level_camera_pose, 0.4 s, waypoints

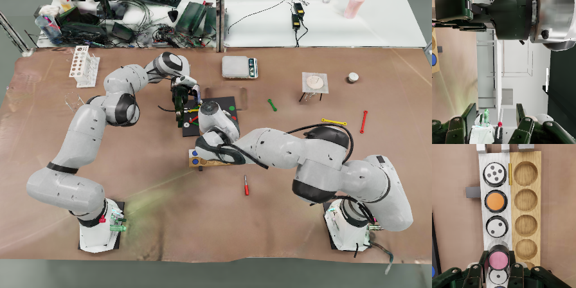R -28 1235 598, 1 100 1, 5 1 -100, 29. L -167 1115 674, 3 1 -100, 0 -100 -1, 55. Camera 1286, 0 89 45, 100 0 0
R493809399501600501505501400029 L458779419503501400500400499055

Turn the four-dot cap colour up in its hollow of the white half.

R493810400500600501506501400000 L458779419503501400500400499056
